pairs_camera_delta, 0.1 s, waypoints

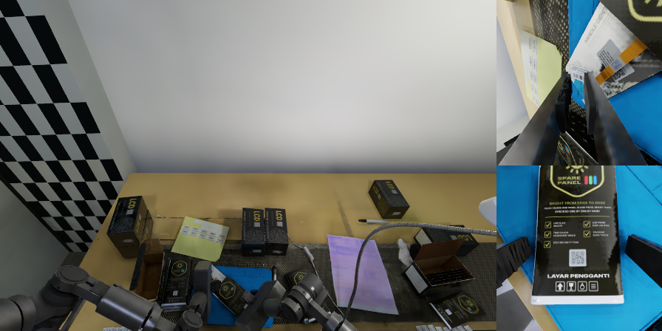R -11 499 846, -41 43 80, 62 -51 59, 96. L -151 421 905, -1 6 100, 0 100 -6, 12. Base. Camera 953, 1 -75 -66

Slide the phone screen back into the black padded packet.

R: position x=+0 y=+1 z=-1 rotation rx=+0.4 ry=-0.3 rz=+0.3 | L: position x=+0 y=-11 z=-16 rotation rx=+0.1 ry=+0.0 rz=-0.3 grip=-2 | base forward=-1 left=+1 turn_left=+0.0
